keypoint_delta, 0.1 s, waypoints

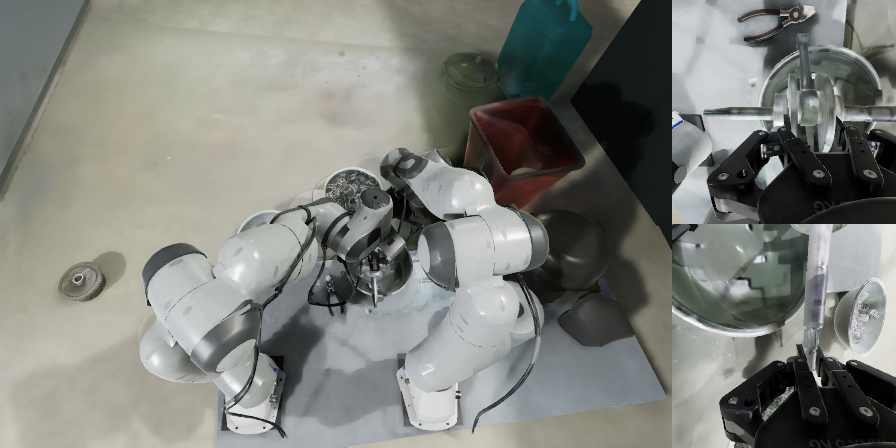R 111 1076 630, -58 80 -14, -80 -59 -3, 14. L 117 1029 460, 7 100 -1, -3 1 100, 47. Camera 1217, 0 87 50, 100 0 0

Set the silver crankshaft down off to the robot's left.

R501433497487491498509507499 L504418503503500461501501542
